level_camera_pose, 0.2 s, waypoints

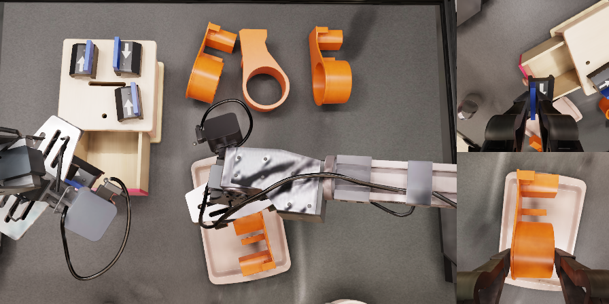R 37 728 25, 9 99 -14, -95 4 -30, 47. L -215 653 65, 10 99 3, 49 -7 87, 6. Camera 833, 2 99 16, 100 -2 0
R509682256509599486405504470047 L446663266510599503549493587006

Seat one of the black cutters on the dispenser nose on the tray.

R509686258509598483401508493003 L456668253511599500531496595000
